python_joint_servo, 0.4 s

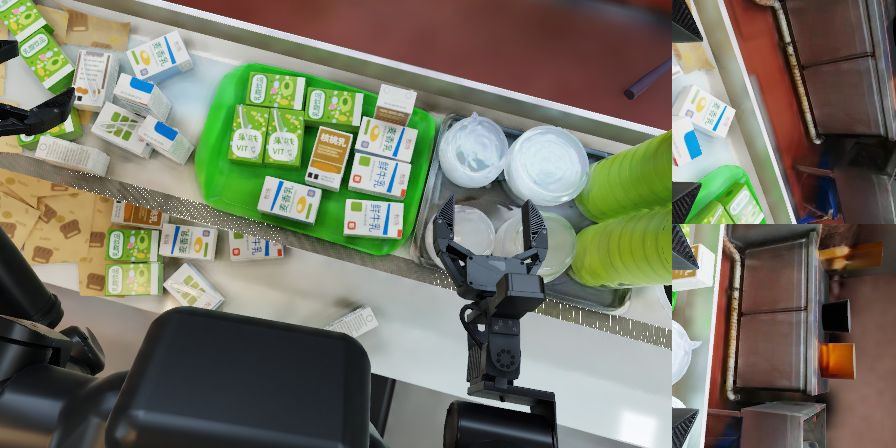R joints 47 -9 -6 -146 -10 19 6, 368 -220 351, 95 16 -27, 16 -99 -3, 103. L joints 3 9 46 -130 -30 46 -91, 384 435 364, 76 -33 -57, -41 -91 -3, 103. Camera 165 -42 1144, 12 3 -99, 25 -97 0
right.servo_j([0.815, -0.154, -0.098, -2.551, -0.179, 0.328, 0.101])
right.gripper.move(0.103)
left.servo_j([0.060, 0.151, 0.806, -2.267, -0.518, 0.804, -1.582])
left.gripper.move(0.103)

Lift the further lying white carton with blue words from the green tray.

right.servo_j([0.768, -0.190, 0.011, -2.598, -0.172, 0.524, -0.039])
right.gripper.move(0.089)
left.servo_j([0.121, 0.188, 0.715, -2.301, -0.492, 0.790, -1.560])
left.gripper.move(0.098)
